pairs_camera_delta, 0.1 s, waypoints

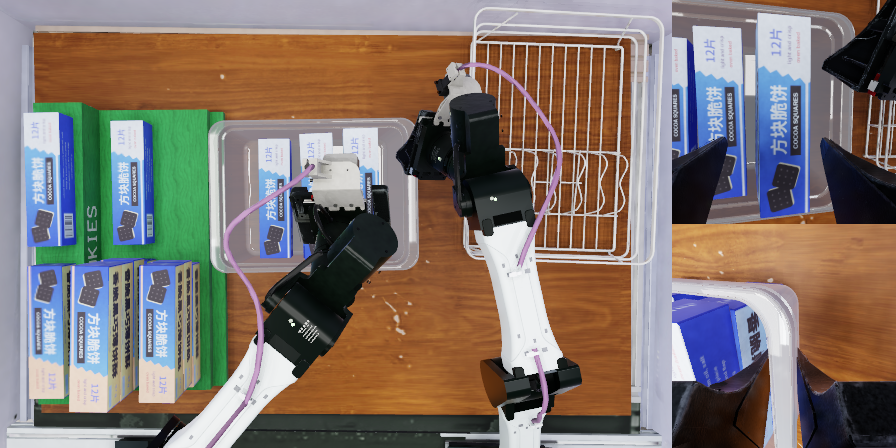R 117 -118 860, -38 -45 80, 91 -2 42, 17. L 20 -29 766, 12 -72 69, 98 -1 -17, 75. Camera 971, 0 2 -100

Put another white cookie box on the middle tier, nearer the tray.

R: position x=+1 y=-2 z=+3 rotation rx=-0.1 ry=+0.9 rz=+0.4 grip=-17 | L: position x=+9 y=+1 z=+23 rotation rx=-1.5 ry=-2.6 rz=-1.1 grip=+1
